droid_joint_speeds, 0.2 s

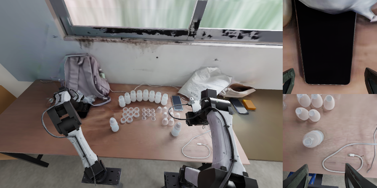R joints -11 74 79 -79 -5 -17, 251 -263 219, 28 4 -96, 12 -99 0, 53. L joints 38 131 110 -58 8 35, 401 508 48, 23 0 -97, 3 -100 1, 98. Camera -87 -3 799, 67 4 -74, 6 -100 0

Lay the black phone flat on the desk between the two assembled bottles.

[0.00, 0.00, 0.00, 0.00, 0.00, 0.00, 0.45, 0.01, 0.05, -0.01, 0.05, 0.00, 0.01, 0.00]
